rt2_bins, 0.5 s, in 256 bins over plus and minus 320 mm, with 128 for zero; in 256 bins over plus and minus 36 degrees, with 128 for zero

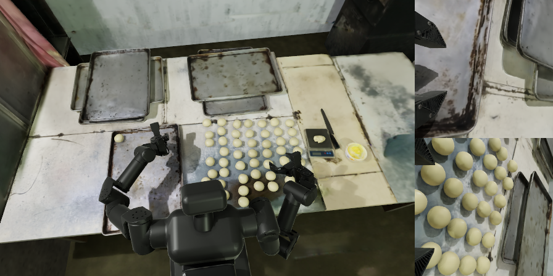R 378 -438 139, 76 31 -57, 38 -92 0, 108. L 616 238 74, 68 15 -72, 22 -97 0, 66. Camera -122 -14 1347, 48 -3 -88, -9 -100 -1

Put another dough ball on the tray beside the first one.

0 128 128 128 128 128 128 0 118 74 128 129 129 66 97
